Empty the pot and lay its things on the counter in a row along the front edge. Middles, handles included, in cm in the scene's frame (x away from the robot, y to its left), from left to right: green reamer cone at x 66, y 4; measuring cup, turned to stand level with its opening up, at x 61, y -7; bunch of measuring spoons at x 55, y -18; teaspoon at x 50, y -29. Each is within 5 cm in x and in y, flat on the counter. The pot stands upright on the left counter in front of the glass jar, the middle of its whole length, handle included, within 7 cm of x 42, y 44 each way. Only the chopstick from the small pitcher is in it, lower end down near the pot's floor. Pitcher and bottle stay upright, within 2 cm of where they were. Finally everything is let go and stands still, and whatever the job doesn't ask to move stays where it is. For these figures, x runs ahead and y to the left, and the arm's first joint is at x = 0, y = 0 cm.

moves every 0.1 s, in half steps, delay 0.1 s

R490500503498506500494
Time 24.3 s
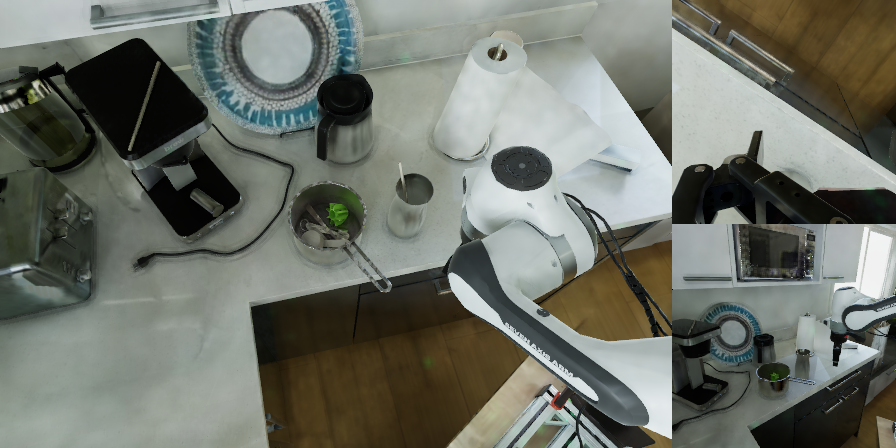C563 R563695332509599507430512429090e599600218

R479500507496512501494
R456498516490528503500
R433496523486540504500
R417494530482548504500
R410494535480552503500
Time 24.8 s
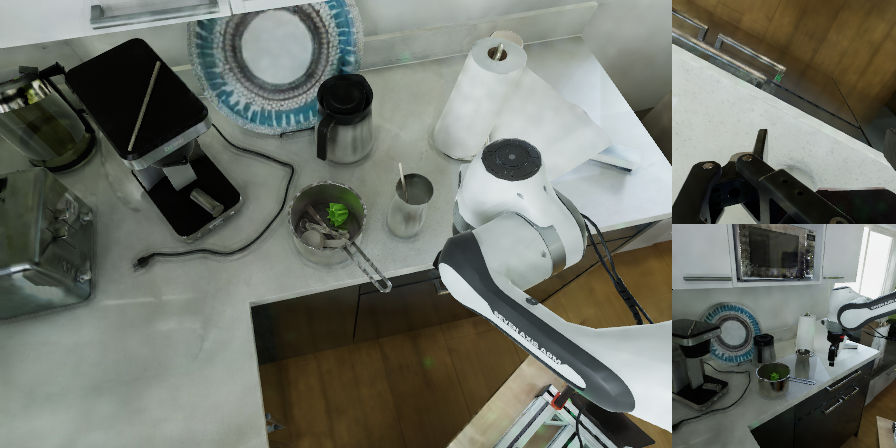C563 R558696333507600503422508438084e596599222

R410496539478554503493
R411496541478554503493
R413498542478554503495
R413498540478554503500
R413498540478554503500
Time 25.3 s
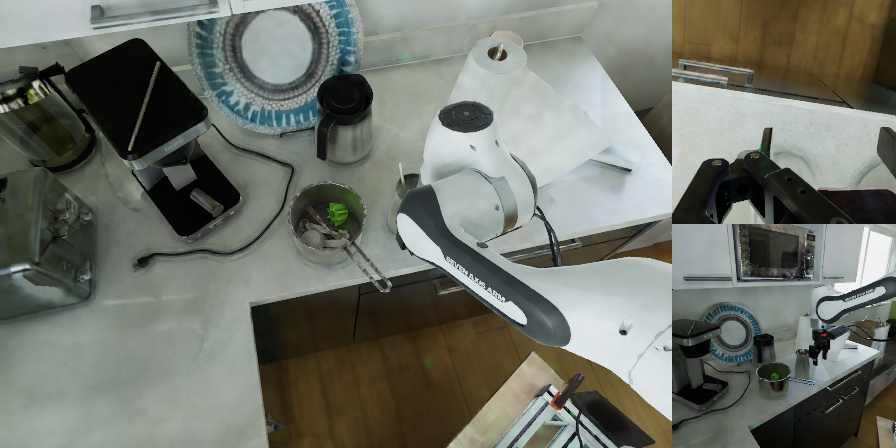C563 R543696339503600491406499467077e587600237

R413498540478556503500
R413498542478556503493
R415498544478554503493
R415500544478554503495
R415502544478554503500
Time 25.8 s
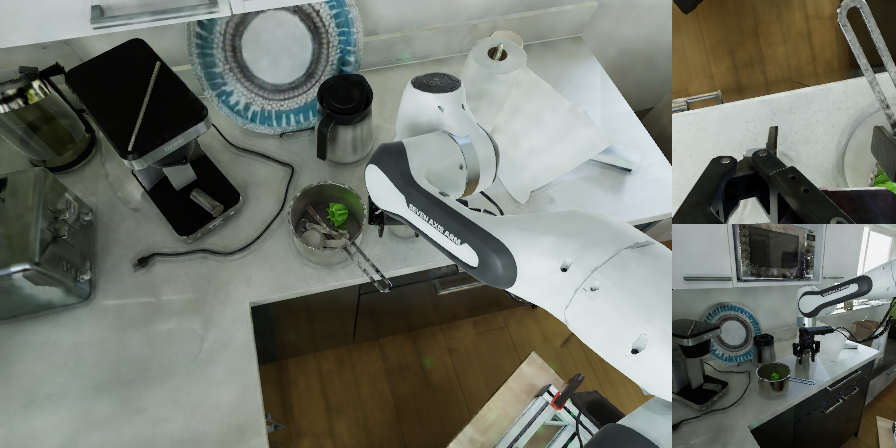C563 R529696345494598480400494501070e578603250

R417504546478554505500
R417504546478554505500
R420504547478554505493
R424504549476554503493
R428504550476554503495
